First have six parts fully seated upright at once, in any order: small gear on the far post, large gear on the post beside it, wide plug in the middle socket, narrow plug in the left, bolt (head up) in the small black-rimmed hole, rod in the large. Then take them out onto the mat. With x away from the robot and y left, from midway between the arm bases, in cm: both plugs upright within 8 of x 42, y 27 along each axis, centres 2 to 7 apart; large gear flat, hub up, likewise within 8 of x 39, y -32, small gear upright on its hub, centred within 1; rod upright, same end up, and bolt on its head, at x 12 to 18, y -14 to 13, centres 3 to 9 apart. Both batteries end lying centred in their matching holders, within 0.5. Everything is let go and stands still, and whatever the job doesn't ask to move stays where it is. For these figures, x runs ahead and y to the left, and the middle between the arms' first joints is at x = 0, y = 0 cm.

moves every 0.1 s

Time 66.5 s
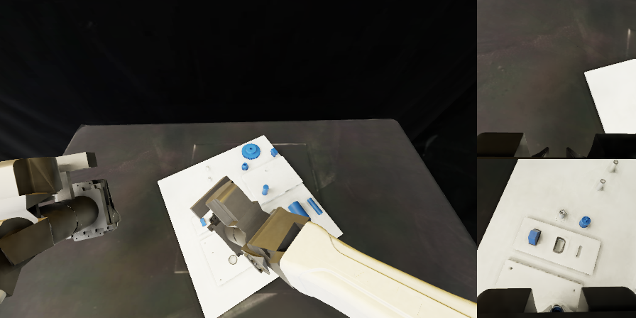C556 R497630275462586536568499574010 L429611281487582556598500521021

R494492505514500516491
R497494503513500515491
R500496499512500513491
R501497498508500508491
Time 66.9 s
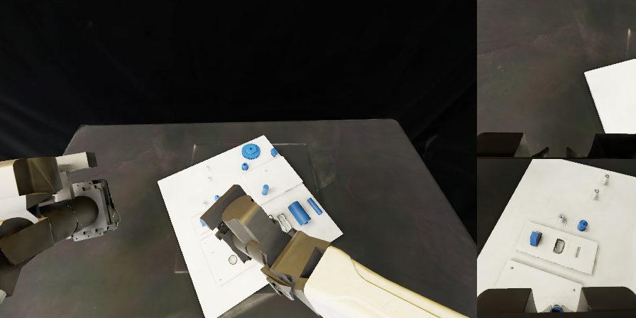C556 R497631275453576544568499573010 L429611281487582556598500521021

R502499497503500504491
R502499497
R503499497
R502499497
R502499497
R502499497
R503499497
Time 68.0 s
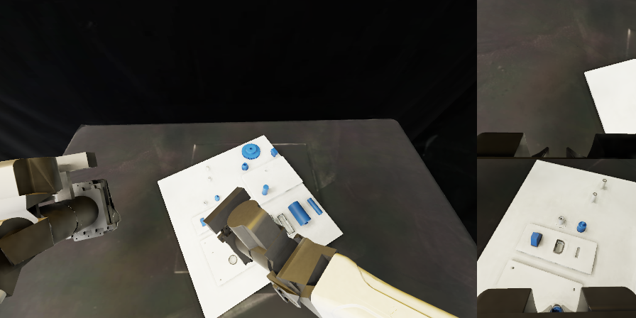C556 R497631275451574546568500573010 L429611281487582556598500521021

R502499498
R502499498
R502499498
R502500498
R502500498
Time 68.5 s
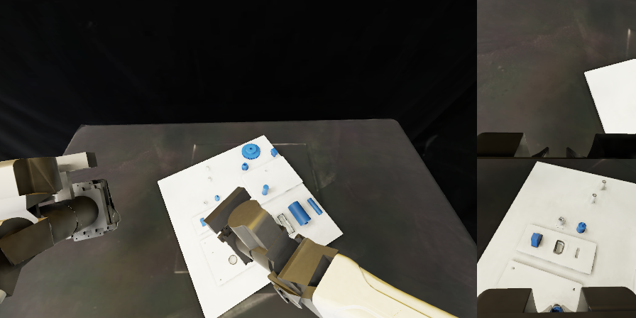C556 R497630275451574546568500573009 L429611281487582556598500521021

R502501498
R501502498
R502502498
R501502498
R501502498
R501502498
R501502498
R501502498
R501502498
R501502498
R501501499500500499514
R501499500500500500511
R501499500500500500514
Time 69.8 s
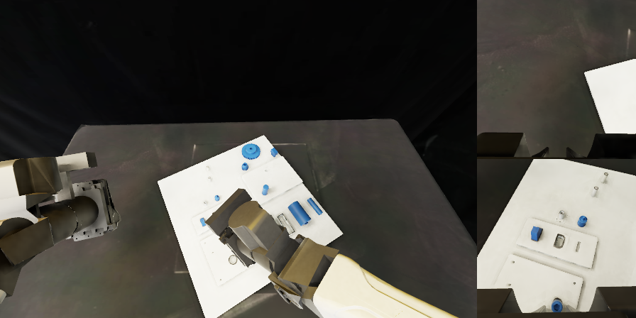C556 R499631273452576544568500574022 L429611281487582556598500521021

R496495505502500502500
R493492508504501504500
R493492509505501504500
R493492509505501504500
R493493509505501503500
R497489505503501502500
R501485502501501500500
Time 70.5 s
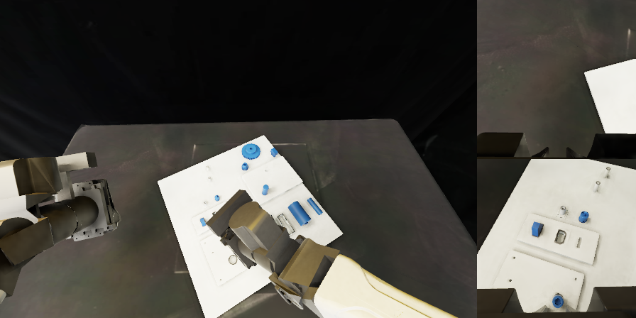C556 R500631272453577543568501574023 L429611281487582556598500521021

R501468502501501500511
R499452503501500500511
R500451515502503501505
R505460523503505502500
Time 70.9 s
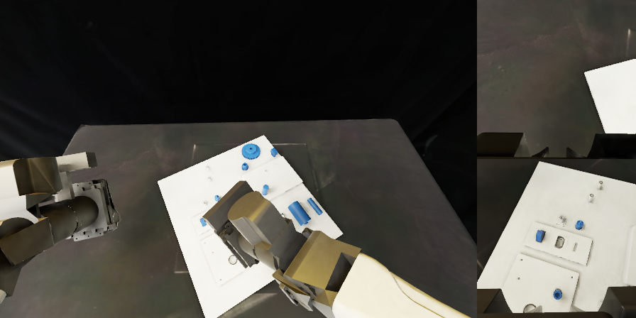C556 R500620273453577543568501573034 L429611281487582556598500521021

R529479537499513498500
R550492548494519494500
R556493557494522493500
R551493561495521494500
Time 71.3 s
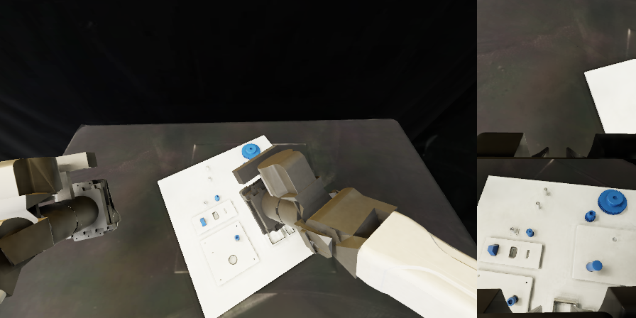C556 R515615288465580549582501557034 L429611281487582556598500521021

R532496545497514496500
R518498531499508498500
R506500516500503499500
R500500510
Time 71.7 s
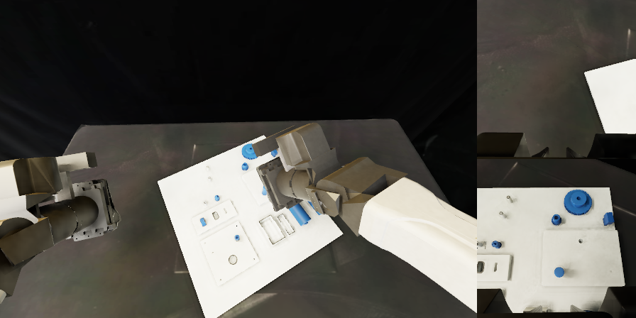C556 R522614296472582550587501548034 L429611281487582556598500521021

R497500510
R496500511
R496499511
R496499511
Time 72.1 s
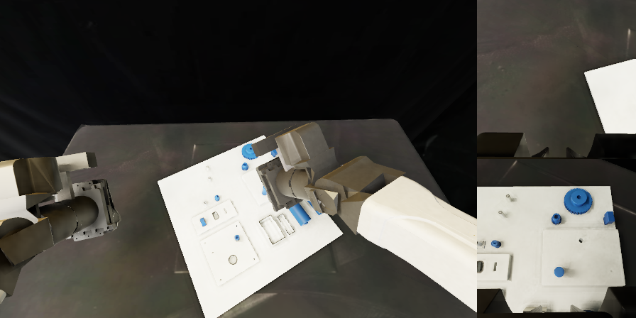C556 R522615296472583549587501548034 L429611281487582556598500521021

R497499510
R498499507
R499499505
R499498504
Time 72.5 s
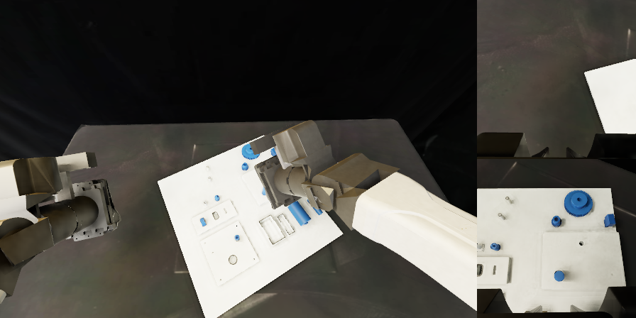C556 R521615297472583549587501548034 L429611281487582556598500521021

R499498504
R499498503
R500499503
R500499502
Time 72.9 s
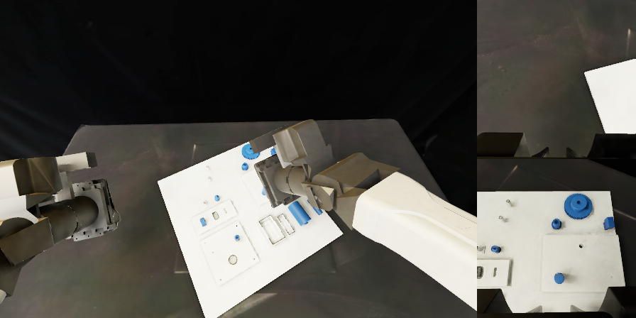C556 R521614298471582550587501549034 L429611281487582556598500521021

hold
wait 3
R499502504
R497504508502500500500
R493514516
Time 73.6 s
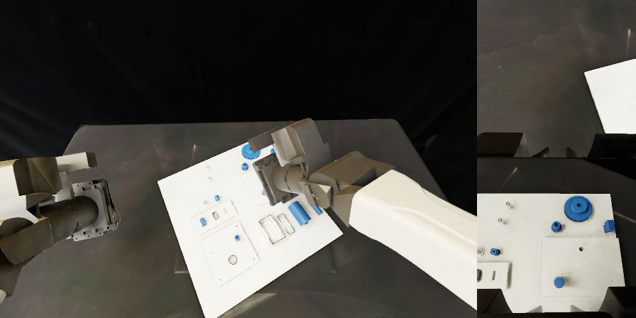C556 R520615300471581551587500549034 L429611281487582556598500521021

R490522522
R490525522501501500500
R491523519
R495514512501501500500
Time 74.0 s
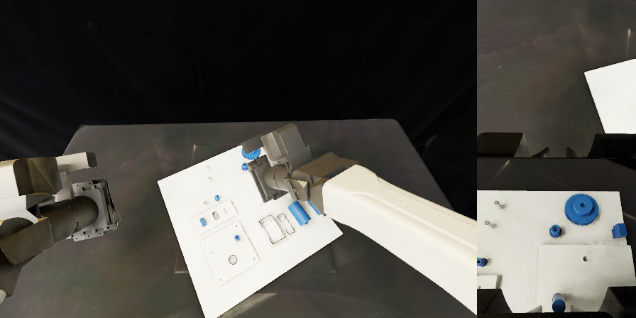C556 R517624305473582550587500549034 L429611281487582556598500521021

R496507508
R498505505
R499507502
R500509500
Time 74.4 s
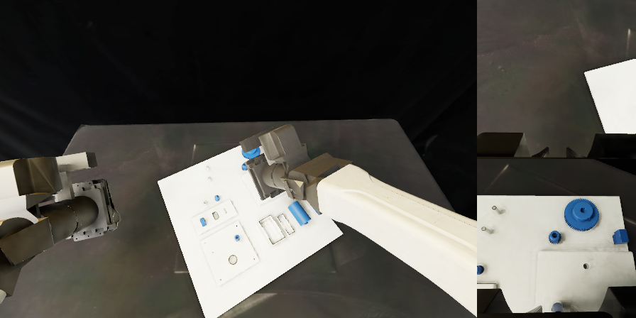C556 R516625307472581552587499548034 L429611281487582556598500521021

R502512496498500500500
R504513493497500499500
R504513492496500499500
R504512492496500499500
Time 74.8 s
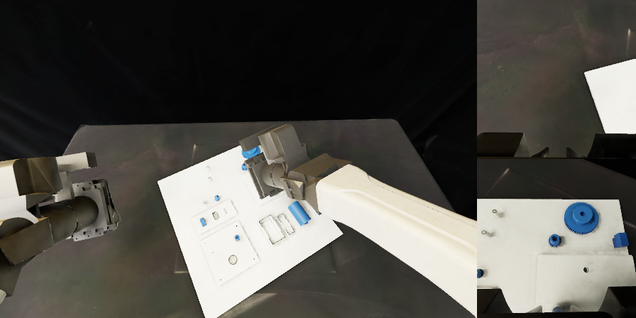C556 R516625308471580553587499548034 L429611281487582556598500521021

R504512492496500499500
R504511492496500499500
R504510492497500499500
R504509493497500499500
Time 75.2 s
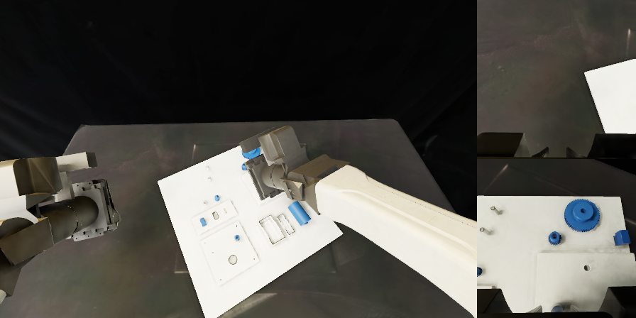C556 R516627307472581552587499548034 L429611281487582556598500521021

R503508494
R501503497
hold
hold
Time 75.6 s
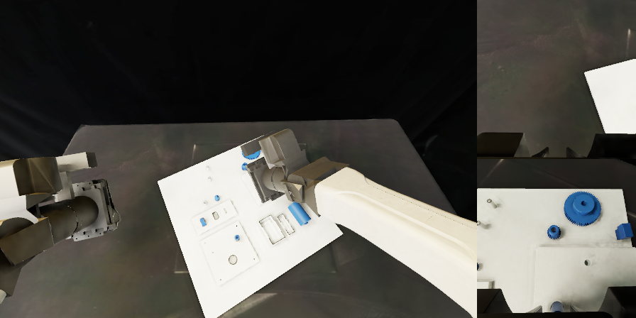C556 R517628306473582551588499548034 L429611281487582556598500521021

hold
hold
R500499500500501500466
R500499500500501500466
R500499500500500500480
